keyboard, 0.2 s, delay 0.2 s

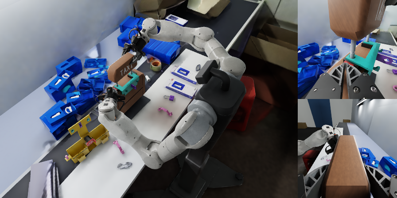R -131 857 991, -56 41 -72, -80 -3 60, 61. L -209 982 883, 2 35 94, 100 0 -2, 0. Camera 1227, 0 77 64, 100 0 0

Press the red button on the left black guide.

R> f6 x41
